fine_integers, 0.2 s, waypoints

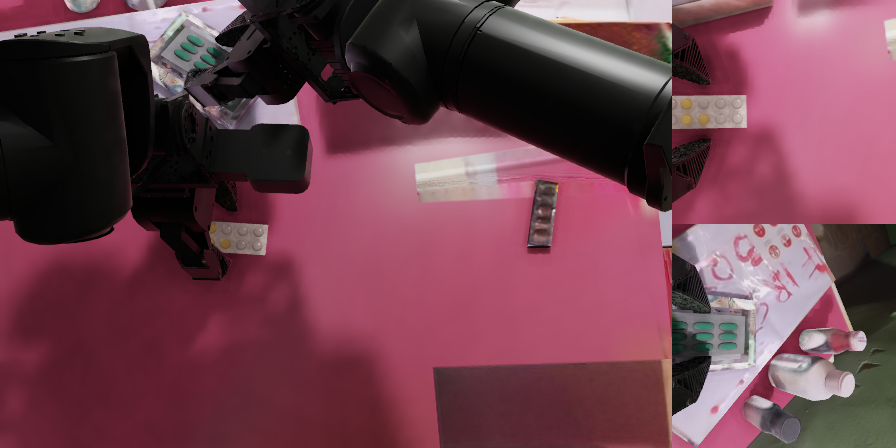R 592 134 65, 34 57 -75, 85 -52 -1, 42. L 426 113 11, -1 -18 -98, -100 5 0, 52. Camera 156 -7 856, 32 1 -95, 3 -100 0
59151,13388,6503,-23161,-12857,-8593,4177,42622,11343,1112,20757,-21721,1907,5208

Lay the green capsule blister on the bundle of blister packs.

59194,13166,6401,-23243,-12746,-8618,5412,42645,11376,1082,20788,-21706,1913,3693
